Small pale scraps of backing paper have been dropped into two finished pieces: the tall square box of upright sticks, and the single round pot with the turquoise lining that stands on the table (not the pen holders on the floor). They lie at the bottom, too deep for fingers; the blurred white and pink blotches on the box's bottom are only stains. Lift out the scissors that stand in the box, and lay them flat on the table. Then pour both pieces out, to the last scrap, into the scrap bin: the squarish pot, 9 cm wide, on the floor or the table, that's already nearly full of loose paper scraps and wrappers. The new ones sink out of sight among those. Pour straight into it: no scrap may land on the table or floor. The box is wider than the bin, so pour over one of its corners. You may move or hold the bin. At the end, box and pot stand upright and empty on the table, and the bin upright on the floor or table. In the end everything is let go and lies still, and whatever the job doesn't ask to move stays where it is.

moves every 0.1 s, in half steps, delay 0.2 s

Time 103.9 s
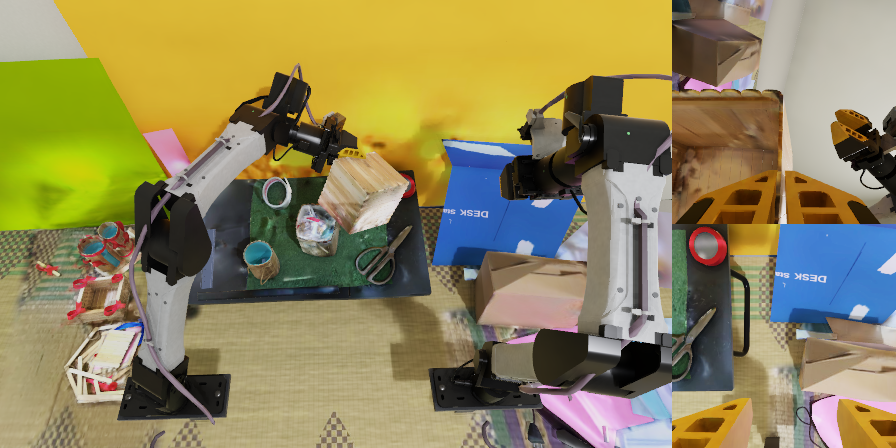C556 R582636359501588547600498502043 L517644388594532487533406511002

L534508494557500511499
L534512496557500511499
L532512496557500513499
L528512499557500513499
L526514501559500513499
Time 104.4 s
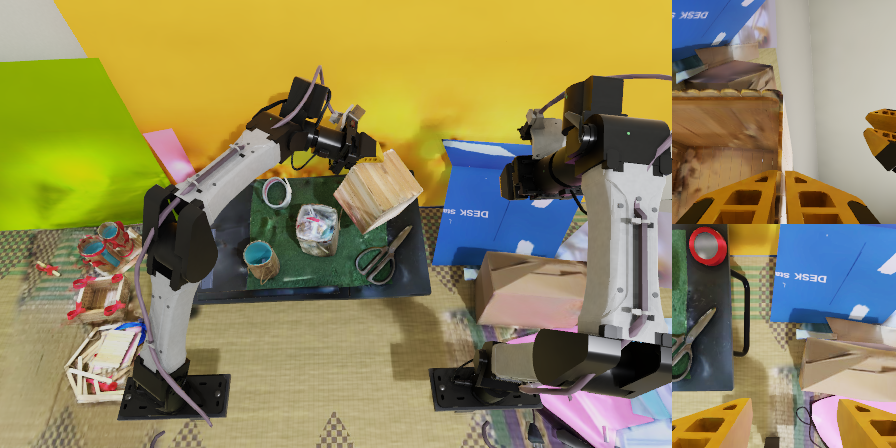C556 R582636359501588547600498502043 L525646387592538494536409481002

L520518501559498515499
L512518501557498519499
L504516502557498521499
L498512502559500521499
L492512502559500523499
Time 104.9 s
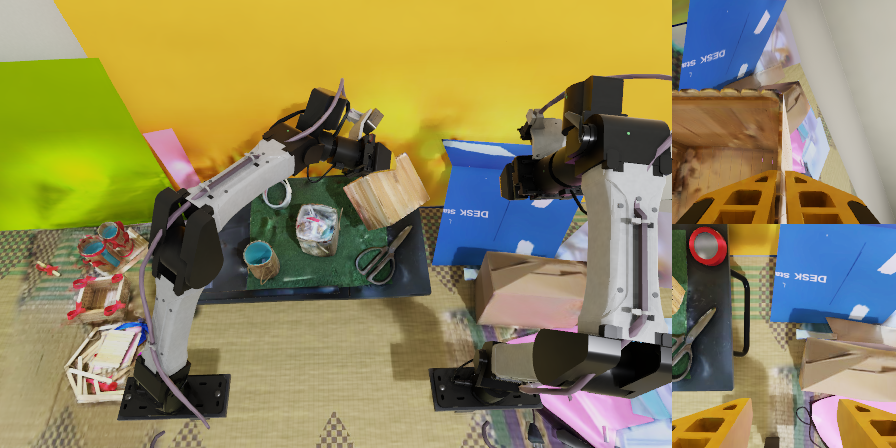C556 R582636359501588547600498502043 L531651387589545505542423452002

L488512503559502525499
L486510503559502525499
L484510503559502527499
L482510503558500529499
L480510505558500529499
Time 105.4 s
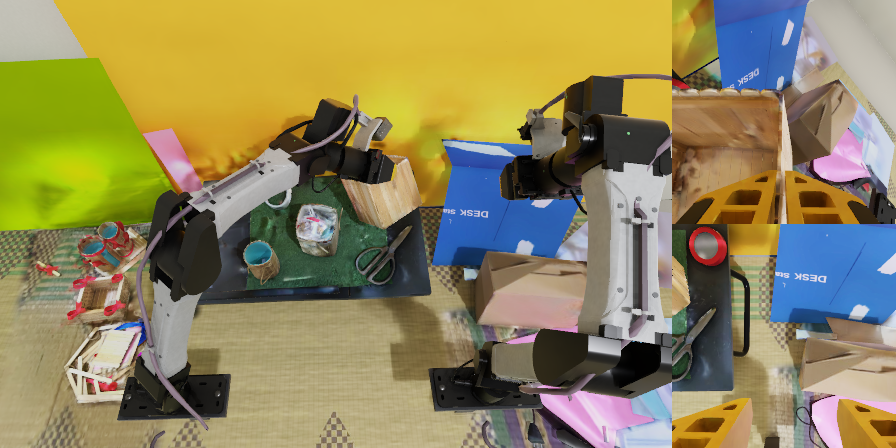C556 R582636359501588547600498502043 L531657387583553518548448429002

L478512505556500531499
L474514505556500533499
L470522506554500533499
L468528506552500535499
L468542508542500530499
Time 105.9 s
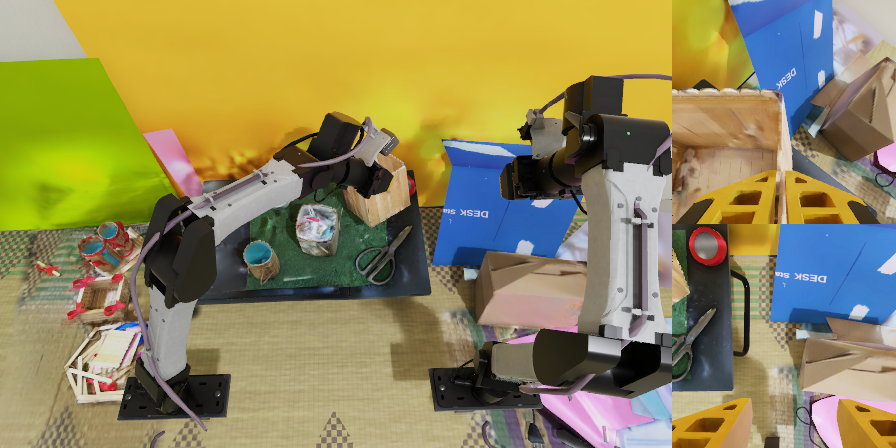C556 R582636359501588547600498502043 L530662387575558532551480416002

L474548509531498524499
L476548509521498519499
L480532505515496513499
L486532503511496509499
L488536503506496508499
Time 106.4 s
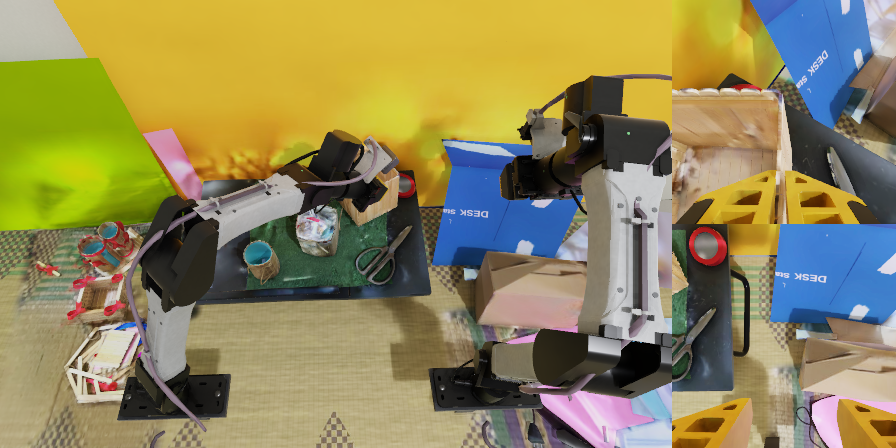C556 R582636359501588547600498502043 L527671389569559541550501413002

L488538503502496508499
L490542501500496508499
L490546503500496508499
L488552503499496510499
L488558501499496510499
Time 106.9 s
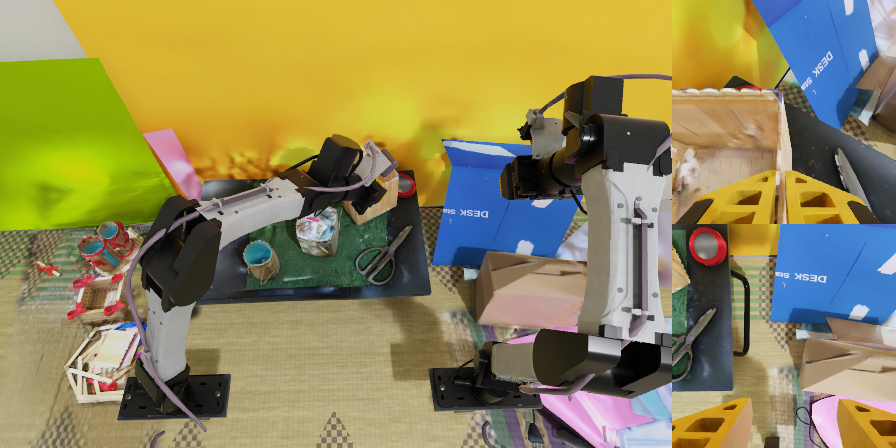C556 R582636359501588547600498502043 L527671389570557542550503413002

L488560503499496510499
L486560501497496512499
L486554501497494512499
L486546501497494510499
L486542501499494510499
